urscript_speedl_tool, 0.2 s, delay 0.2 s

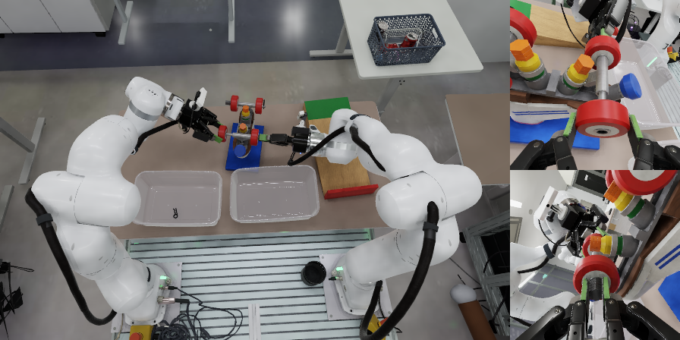R 34 975 596, -99 -2 13, 3 93 38, 17. L -117 977 613, 84 49 -24, -12 -27 -96, 62. Camera 1179, 1 90 43, 100 -1 0

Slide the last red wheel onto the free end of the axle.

speedl(in_tool([0.000, 0.000, 0.000, 0.00, 0.00, 0.00]), a=5) # right
rq_move(254) # right
speedl(in_tool([0.013, 0.000, 0.021, 0.00, 0.00, 0.00]), a=5) # left
rq_move(188) # left
